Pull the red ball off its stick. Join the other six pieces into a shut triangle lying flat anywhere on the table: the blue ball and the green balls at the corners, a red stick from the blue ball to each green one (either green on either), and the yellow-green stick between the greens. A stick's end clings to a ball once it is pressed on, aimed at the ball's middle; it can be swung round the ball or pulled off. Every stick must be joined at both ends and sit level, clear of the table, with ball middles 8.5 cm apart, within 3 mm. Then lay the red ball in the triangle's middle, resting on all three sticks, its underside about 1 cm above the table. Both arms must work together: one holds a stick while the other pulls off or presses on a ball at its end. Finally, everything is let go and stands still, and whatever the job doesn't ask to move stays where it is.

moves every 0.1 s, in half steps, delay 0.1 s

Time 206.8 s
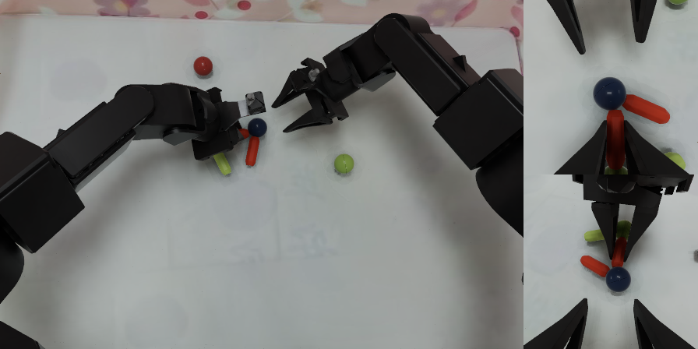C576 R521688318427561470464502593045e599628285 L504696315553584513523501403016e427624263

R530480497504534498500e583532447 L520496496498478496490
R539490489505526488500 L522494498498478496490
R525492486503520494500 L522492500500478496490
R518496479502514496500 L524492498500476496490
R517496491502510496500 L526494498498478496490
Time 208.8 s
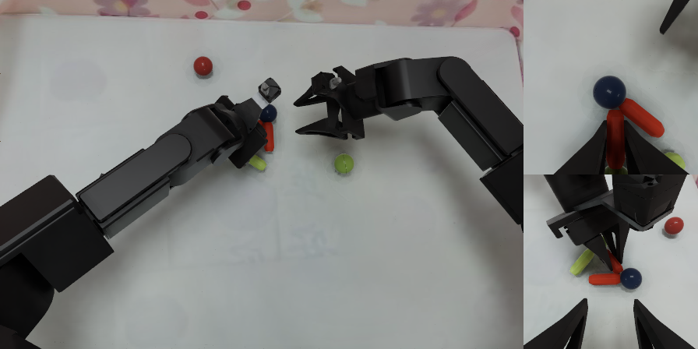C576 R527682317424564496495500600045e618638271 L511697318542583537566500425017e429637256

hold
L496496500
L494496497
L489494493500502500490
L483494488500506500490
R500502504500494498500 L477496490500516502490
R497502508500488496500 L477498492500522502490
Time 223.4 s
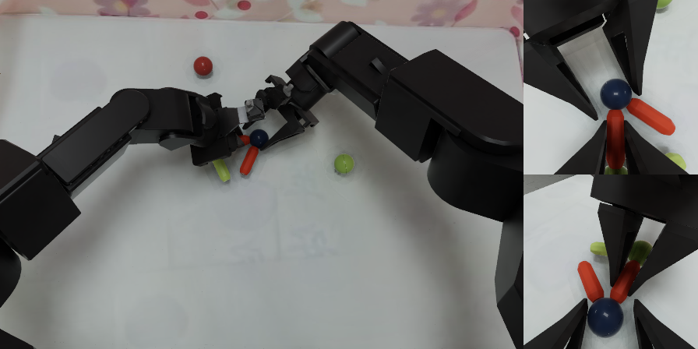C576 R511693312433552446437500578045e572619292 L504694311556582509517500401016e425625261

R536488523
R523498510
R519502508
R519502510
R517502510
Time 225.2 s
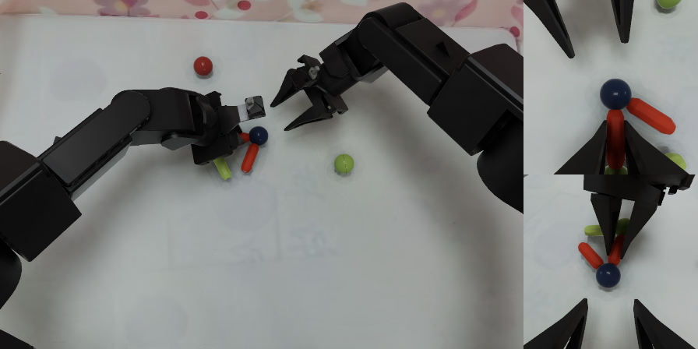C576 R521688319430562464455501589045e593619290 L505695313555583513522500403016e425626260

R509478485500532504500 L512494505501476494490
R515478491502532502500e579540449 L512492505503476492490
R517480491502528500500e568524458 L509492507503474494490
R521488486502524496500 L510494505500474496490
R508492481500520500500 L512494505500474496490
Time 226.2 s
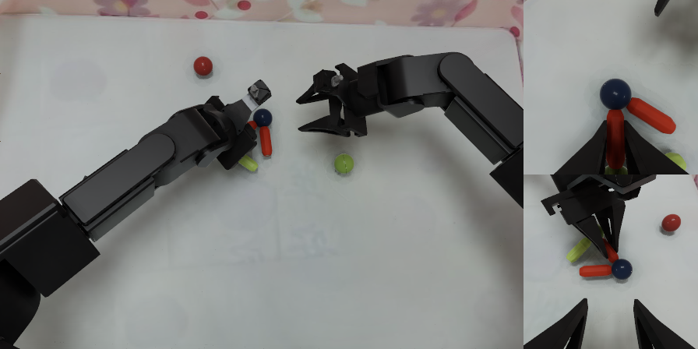C576 R528682318424565497495499600045e620633274 L508695317545581538564500423016e426637253

R499504492 L512498505502492498490e511520491
R501504494 L510498499
R499504494 L510498501
R500504496 L506498501
L506498501
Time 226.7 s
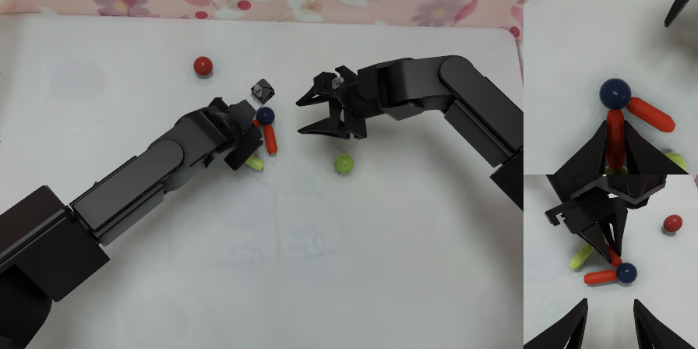C576 R528683317424565497495500600045e620634273 L509696318544581540567500426016e428640252

L504498500
L504498500
hold
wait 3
Re491524487
Re482550472
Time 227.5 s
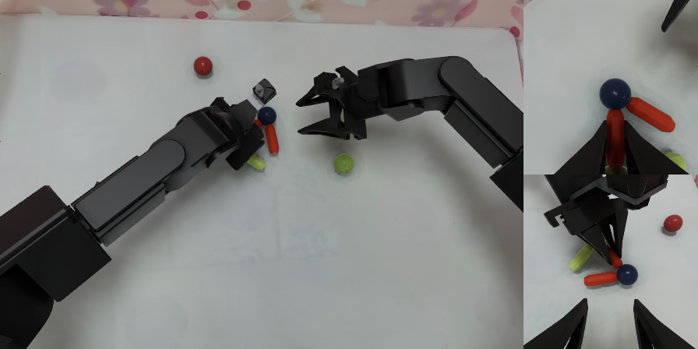C576 R529682317424565496495500600045e619635272 L510695318544580540567500426016e428640252

R492500501e469564467
R476498496e452568470
R488498501e451566468
R506506503e461558466
R510512499
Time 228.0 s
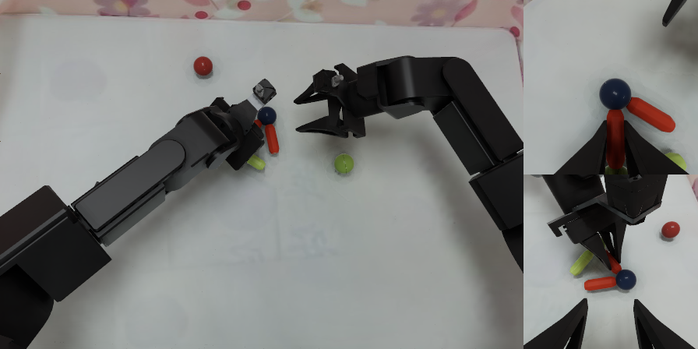C576 R527681318423563497495499600045e615645267 L510695318544580540567500426016e428640252

R506512497
R504506496
hold
R500504496
hold
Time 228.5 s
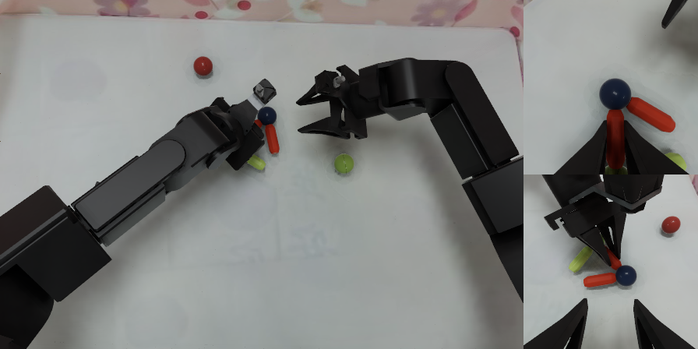C576 R528682317423564497496500600045e612649264 L510695318544580540567500426016e428640252

hold
hold
hold
hold
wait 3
R505500494500506500521 L500500500500498500515
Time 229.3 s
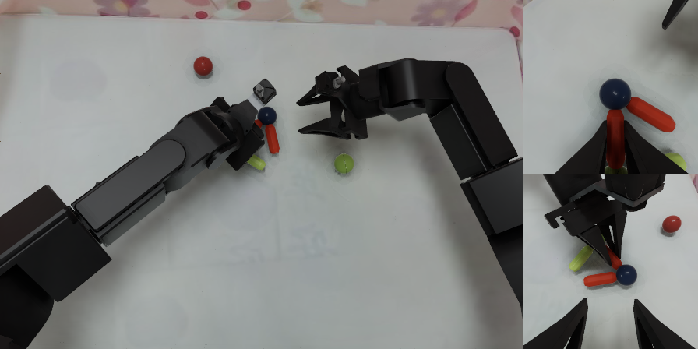C576 R528682318423564497496500600045e612651263 L510695318544580540567500426016e428640252

R509500491498514500521 L500500500500498500515
R516498475498522500512 L494488495500500500513
R525490470502530498500 L487480489
R537486467504534498500 L479462482500502500500
R537484467502534498500 L464454477500504502500
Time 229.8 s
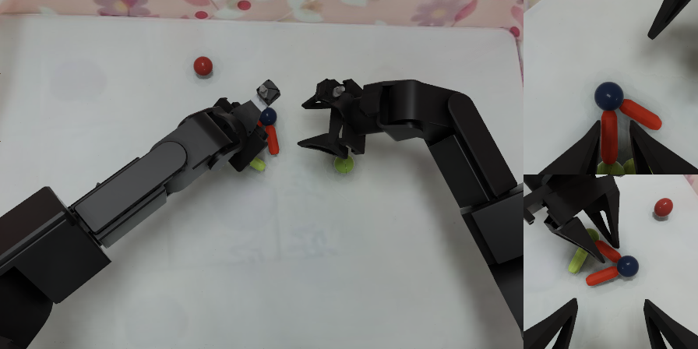C576 R530685314426566510517504599065e614657253 L511692316545580540566500425029e427639252

R531482469504532496500 L470462481500518502500
R529480470504532496500 L481474490502530504500
R531482469504532496500 L484482503501532506500
R529482468504532498500 L478492504499530508500
R523480466504534500500 L468506503497528510500
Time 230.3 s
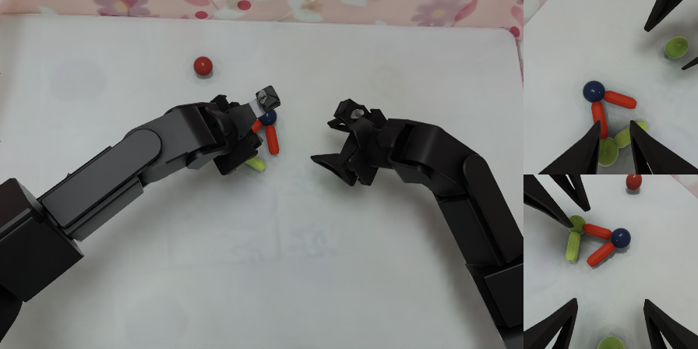C576 R539685308436570532548504588065e617665234 L510684311553580529546501411029e422632252

R517480467504534500500 L468504501497530510500
R507478464502532502500 L469502505499528510500
R511478467502532500500 L473500506499528510500e502472520
R515478469504532500500 L475504506499530510500
R515480467504532502500 L483504509499530508500
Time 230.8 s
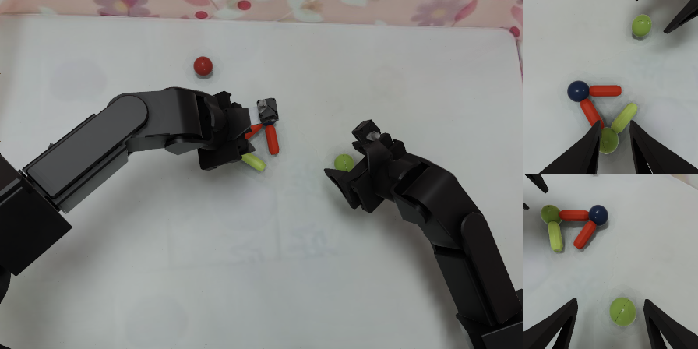C576 R546686301453573550574502567065e613671216 L508683307556583510514502401029e422625258

R515480467502534502500 L489502511499530508500
R515480469502534500500 L489506511499530508500
R510482477502534502500 L487512509499530508500
R510488481502534502500 L489514511499530508500
R503498494502530500500 L491516511499530508500
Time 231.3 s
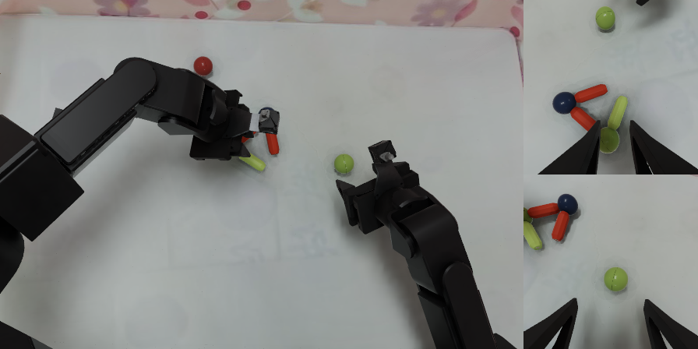C576 R552686295473574562592500539065e603675201 L507683305553585492481502402029e428620265

R496504502502526502500 L495516514499530508500
R491506509502522502500 L495514512499526508500
R491514507498518500500 L497510512499522506500
R492514503496510500500 L495506512500518504500
R492508503498504502500 L497504512500514502500
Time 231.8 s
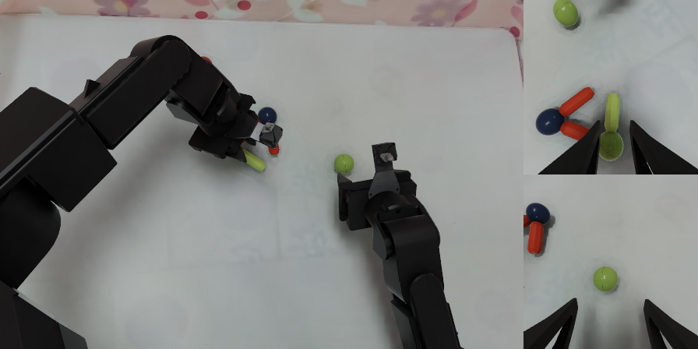C576 R553687295488574566598500518065e591677197 L507687304543587477453500412029e436618272

R496502504 L497498516502508502500e516460524
R496498504e515500511 L497496514500502502500e512452523
R496496504e515500511 L481500512501502508500
R494496503 L487504509
R502498504 L488508505
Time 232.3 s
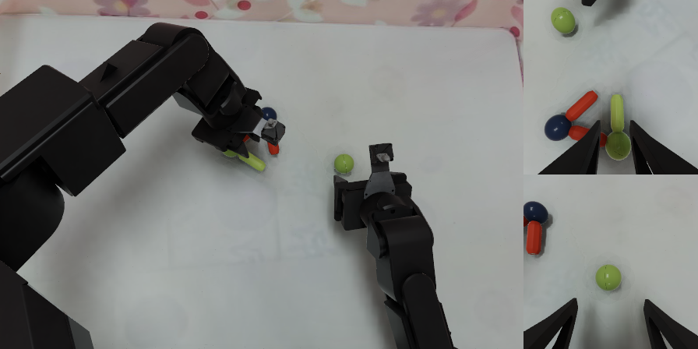C576 R552688295489575566599501516065e590678197 L508686305542587474447501415029e440613276

R504498502 L490506505
R500496504 L492504505
R500496504 L494502503
R498496504
hold
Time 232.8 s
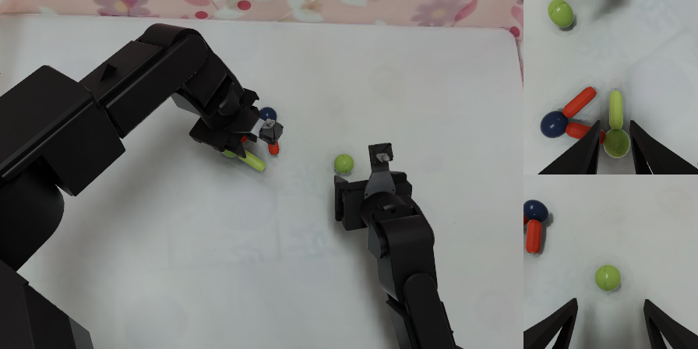C576 R552688295489575566599500517065e591677197 L507687306541588475448500415029e440613276

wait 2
R497514514 L507518495
R494526522 L511532491498498498500
R494530520 L509534485
R497526514 L514532481e514504505
R497522514 L515524487e515496509
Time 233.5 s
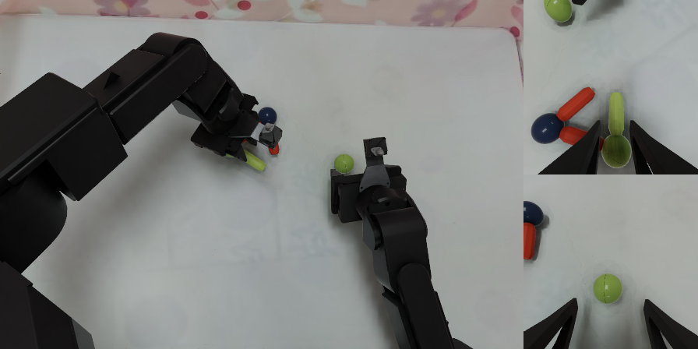C576 R551692299488574566598500517065e591678200 L508692305543587475449500414029e440615275

R497520514 L511516491
R497514510 L512504501
R497512506e507500513 L510504501
R497512508e509500515 L510510497
R497512512 L510514495
